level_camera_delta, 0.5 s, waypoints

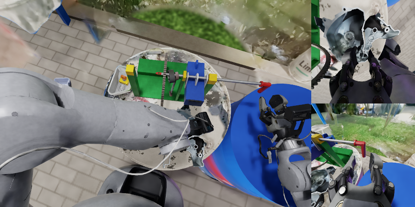R 382 574 186, -15 13 98, 99 4 14, 41. L 97 690 60, 25 97 2, 31 -6 -95, 29. Camera 805, 0 96 28, 100 0 0

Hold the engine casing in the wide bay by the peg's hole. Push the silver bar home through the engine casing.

R500500500500500500501 L503514497501503500501
